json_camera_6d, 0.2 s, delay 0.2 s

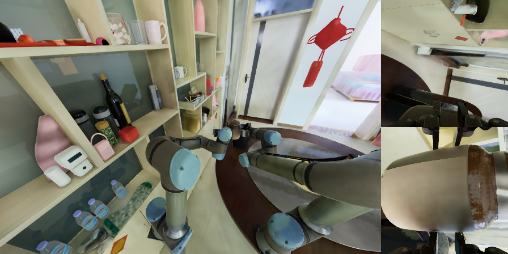R 418 26 944, -11 -12 99, -2 -99 -12, 22. L 293 27 962, 32 -7 94, 0 -100 -8, 22. Camera 915, -8 -83 -54
{"right": {"position": [0.418, 0.026, 0.944], "rotation": [-0.994, 0.035, -0.108, -0.021, -0.992, -0.122], "gripper": 0.022}, "left": {"position": [0.293, 0.027, 0.962], "rotation": [-0.947, -0.026, 0.319, 0.002, -0.997, -0.076], "gripper": 0.022}}

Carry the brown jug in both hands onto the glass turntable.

{"right": {"position": [0.438, 0.040, 0.946], "rotation": [-0.992, 0.036, -0.118, -0.020, -0.991, -0.129], "gripper": 0.022}, "left": {"position": [0.322, 0.040, 0.963], "rotation": [-0.940, -0.033, 0.338, 0.004, -0.996, -0.086], "gripper": 0.022}}
